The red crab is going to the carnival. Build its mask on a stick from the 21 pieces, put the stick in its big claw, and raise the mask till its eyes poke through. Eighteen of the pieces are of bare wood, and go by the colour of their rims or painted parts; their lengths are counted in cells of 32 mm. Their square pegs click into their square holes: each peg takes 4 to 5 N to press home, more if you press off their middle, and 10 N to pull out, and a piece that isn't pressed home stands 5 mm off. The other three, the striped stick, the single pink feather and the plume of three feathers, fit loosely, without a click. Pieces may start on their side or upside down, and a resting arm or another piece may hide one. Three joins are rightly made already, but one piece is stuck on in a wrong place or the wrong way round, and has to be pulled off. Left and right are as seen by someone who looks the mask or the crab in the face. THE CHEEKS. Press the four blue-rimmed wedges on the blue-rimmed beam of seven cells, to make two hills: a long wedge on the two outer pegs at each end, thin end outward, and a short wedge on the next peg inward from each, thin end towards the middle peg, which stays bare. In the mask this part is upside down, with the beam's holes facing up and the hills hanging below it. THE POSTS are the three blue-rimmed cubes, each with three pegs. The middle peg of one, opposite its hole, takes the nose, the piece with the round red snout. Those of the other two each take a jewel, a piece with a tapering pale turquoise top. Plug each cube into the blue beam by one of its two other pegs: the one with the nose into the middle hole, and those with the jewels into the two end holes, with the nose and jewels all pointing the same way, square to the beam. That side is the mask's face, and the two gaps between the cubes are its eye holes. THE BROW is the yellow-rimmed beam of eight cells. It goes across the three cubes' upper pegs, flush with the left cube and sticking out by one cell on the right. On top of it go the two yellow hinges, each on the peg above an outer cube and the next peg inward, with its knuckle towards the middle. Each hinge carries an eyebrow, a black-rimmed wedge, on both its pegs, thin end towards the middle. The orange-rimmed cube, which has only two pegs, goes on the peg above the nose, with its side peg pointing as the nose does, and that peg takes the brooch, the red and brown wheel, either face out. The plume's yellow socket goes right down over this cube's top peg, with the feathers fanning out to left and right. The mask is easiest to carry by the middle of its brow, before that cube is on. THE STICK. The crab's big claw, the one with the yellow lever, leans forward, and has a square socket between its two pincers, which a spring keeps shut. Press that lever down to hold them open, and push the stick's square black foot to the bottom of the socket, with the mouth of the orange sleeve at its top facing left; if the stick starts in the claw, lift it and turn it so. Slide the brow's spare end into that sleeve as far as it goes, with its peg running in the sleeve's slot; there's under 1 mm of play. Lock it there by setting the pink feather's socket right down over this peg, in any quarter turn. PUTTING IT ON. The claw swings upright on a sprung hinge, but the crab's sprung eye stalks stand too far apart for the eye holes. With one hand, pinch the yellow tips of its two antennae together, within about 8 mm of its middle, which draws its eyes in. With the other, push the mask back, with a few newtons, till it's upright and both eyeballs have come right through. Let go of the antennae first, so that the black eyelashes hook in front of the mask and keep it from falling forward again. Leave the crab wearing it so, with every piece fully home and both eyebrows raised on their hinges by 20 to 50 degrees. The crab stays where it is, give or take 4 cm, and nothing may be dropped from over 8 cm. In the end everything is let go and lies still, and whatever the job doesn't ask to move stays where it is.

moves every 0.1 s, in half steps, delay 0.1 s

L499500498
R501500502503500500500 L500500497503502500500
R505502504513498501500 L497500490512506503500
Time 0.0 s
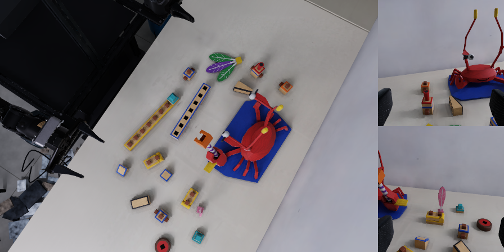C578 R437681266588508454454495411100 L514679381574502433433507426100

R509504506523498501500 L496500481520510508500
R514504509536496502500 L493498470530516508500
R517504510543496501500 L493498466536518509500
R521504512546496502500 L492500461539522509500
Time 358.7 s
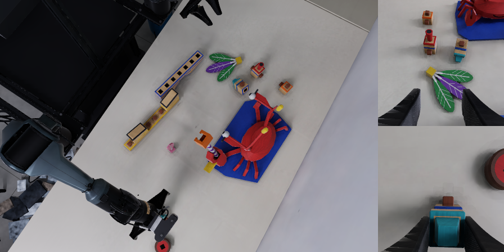C578 R480724224529594480440501420030 L523688377560563451437501423043

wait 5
R499502498
R498504501
R498506501
R500508500
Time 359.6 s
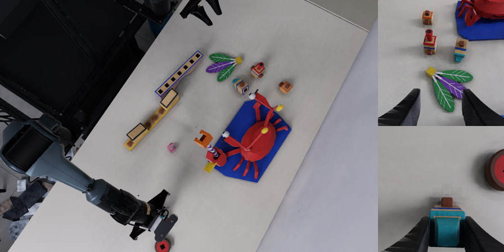C578 R480725223529594479440501420030 L523688377560563451437501423043

R500510500
R500510500
R500508503
R500506503
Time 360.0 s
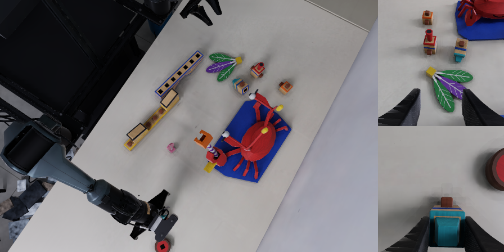C578 R480726223529594480440501420030 L523688377560563451437501423043

hold
hold
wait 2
R496508505504500502490
R495514506
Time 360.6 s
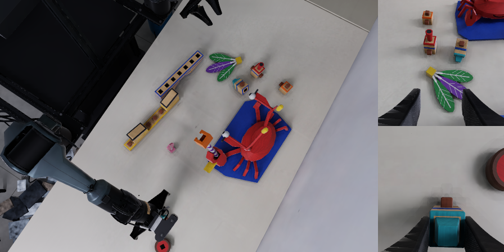C578 R480726223529593479440501420030 L523688377560563451437501423043

R490520507504500505490
R487524509505500506490
R485528511506500508490
R485532513507500510490
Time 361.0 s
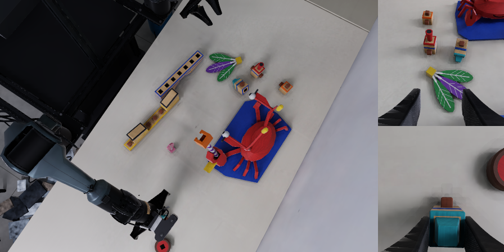C578 R480727223529593480440501420030 L523688377560563451437501423043

R485528513506500508490
R485526513505500506490
R485522513507500507490
R487522512509500509490
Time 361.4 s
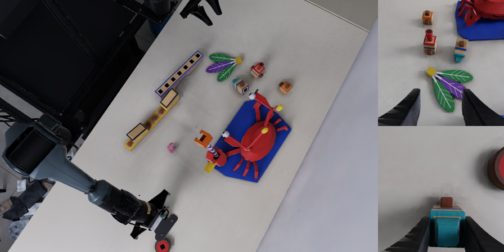C578 R480728223529593480440501420030 L523688377560563451437501423043

R485522513507500510490
R485522513505500511490
R491516509503500508490
R495508504502500503490
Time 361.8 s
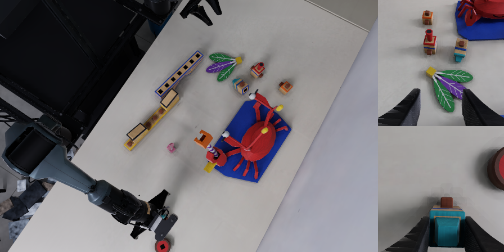C578 R480728223529594480440501420030 L523688377560563451437501423043

R497502502
R500498500501500502490
hold
hold
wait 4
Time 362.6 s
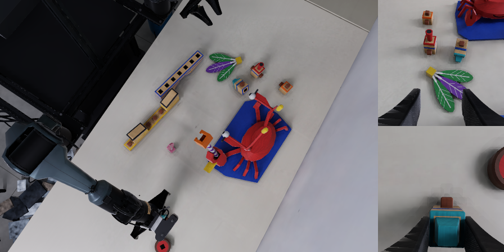C578 R480728223529594480440501420031 L523688377560563451437501423043

hold
hold
L499500496
L499498491502500503500
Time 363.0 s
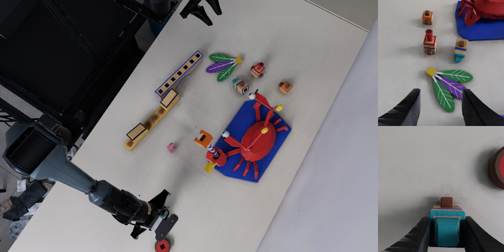C578 R480728224528594480440501420031 L523688377560563451437501423043

R500500500500500500514 L499492474504502509500
R500500500500500500513 L499484454506502515500
R500498500500500500510 L496478436509502516500
L495476427510500517500
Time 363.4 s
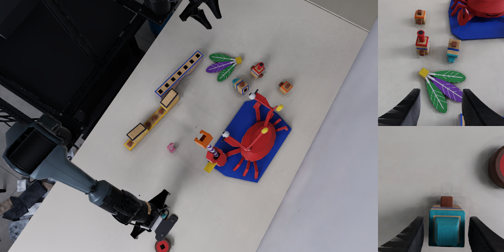C578 R480728224528594481440501420042 L522686370555568451434499425043

R502496499 L498482442509498513500
R500488500 L498482440509494509500
R498482501 L497482434507494507500
R497478502 L495480432505492504500
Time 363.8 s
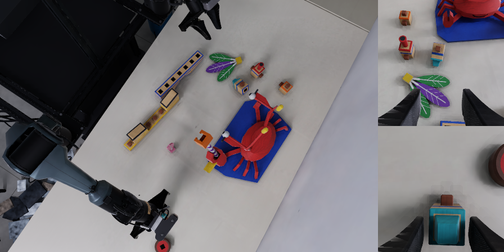C578 R480728224527594481440501420042 L522682360551572453434499425043

R496466505 L494480430504492502517
R496456505498502494500 L492478427502492499517
R496452508 L492478427500492497508
R501454512503506493500 L490480424500492497500
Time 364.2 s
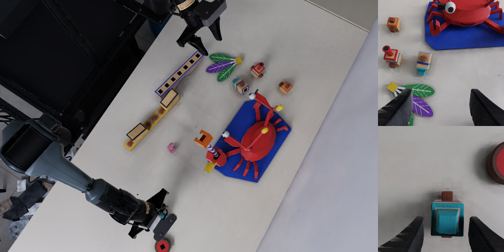C578 R479724225528594481440502420042 L520679347552573455435499424059

R506458518506510491500 L488482422499490496500
R511460519509512489500 L488484425499492496500
R522462521511514485460 L487488423498492494500
R529466523513518481460 L488492422498492494500
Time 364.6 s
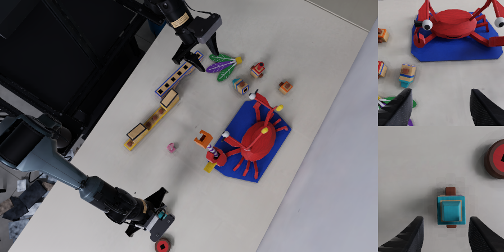C578 R479719227530594483435507425027 L517676331555571456437499422059

R533468525515518480474 L487494423498492494500
R533472528516520481493 L486498422499494496500
R534474530519520482500 L486504422499494496500
R531476529520520483500 L487506423499494496500
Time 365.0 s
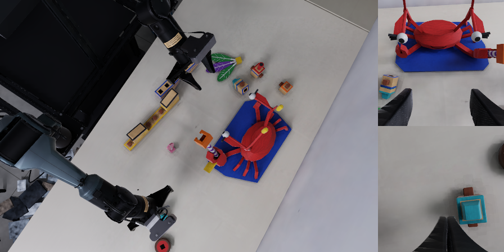C578 R483717230535593488428518432000 L514675319557569455439499421059

R529478531520518483500 L487514423498494497500
R531482532521520485500 L484518423498494497500
R529484533519518486500 L484520426499496496500
R529484533521520488500 L484524426499496496500
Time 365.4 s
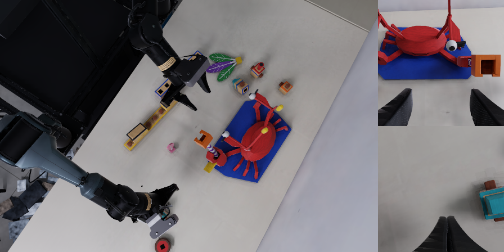C578 R487716235540591494423530444000 L510678305558567455440498420059

R528486532522520486500 L485528427499496496500
R525488531523518488500 L487530433499494496500
R528488536526520489500 L493534439499494496500
R532490541531524488500 L500538441499496496500
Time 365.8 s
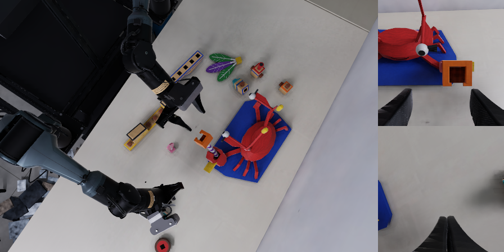C578 R491714240545589501419542459000 L507683290559566453440498420059

R535492546533526488500 L508532460
R535492546536528489500 L513524473
R533492545536528489500 L515512487
R533490545537528490500 L514502492
